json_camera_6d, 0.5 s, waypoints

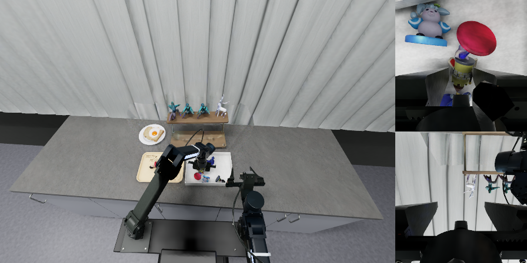R 212 183 768, -1 -73 68, -100 2 0, 84. L 27 253 1040, 1 63 77, -98 -15 14, 33. Camera 987, 0 -63 -77
{"right": {"position": [0.212, 0.183, 0.768], "rotation": [0.014, 0.682, 0.732, -1.000, 0.018, 0.002], "gripper": 0.084}, "left": {"position": [0.027, 0.253, 1.040], "rotation": [-0.205, 0.759, -0.618, -0.979, -0.153, 0.137], "gripper": 0.033}}

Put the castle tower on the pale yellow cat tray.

{"right": {"position": [0.212, 0.183, 0.768], "rotation": [0.014, 0.681, 0.732, -1.000, 0.018, 0.002], "gripper": 0.084}, "left": {"position": [0.017, 0.223, 1.003], "rotation": [-0.205, 0.757, -0.620, -0.979, -0.156, 0.134], "gripper": 0.000}}
